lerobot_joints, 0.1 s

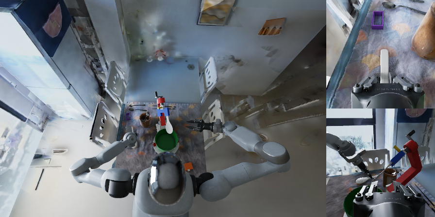R joints 69 30 -141 104 87 28 -44, 435 -162 304, 24 91 -34, 97 -26 0, 38. L joints 51 -32 17 -113 -106 21 -67, 452 281 21, 48 12 -87, 23 -97 0, 22. Camera -87 26 1425, 50 -1 -87, 3 -100 2
{"right_j1.pos": 69.4, "right_j2.pos": 30.4, "right_j3.pos": -140.6, "right_j4.pos": 103.8, "right_j5.pos": 87.0, "right_j6.pos": 27.6, "right_j7.pos": -43.5, "right_grip.pos": 37, "left_j1.pos": 50.8, "left_j2.pos": -32.4, "left_j3.pos": 16.6, "left_j4.pos": -113.0, "left_j5.pos": -105.5, "left_j6.pos": 21.2, "left_j7.pos": -66.7, "left_grip.pos": 22}

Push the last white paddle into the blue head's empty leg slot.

{"right_j1.pos": 69.4, "right_j2.pos": 30.4, "right_j3.pos": -140.6, "right_j4.pos": 103.8, "right_j5.pos": 87.0, "right_j6.pos": 27.6, "right_j7.pos": -43.5, "right_grip.pos": 38, "left_j1.pos": 50.7, "left_j2.pos": -32.2, "left_j3.pos": 16.4, "left_j4.pos": -113.4, "left_j5.pos": -105.4, "left_j6.pos": 21.1, "left_j7.pos": -66.7, "left_grip.pos": 0}
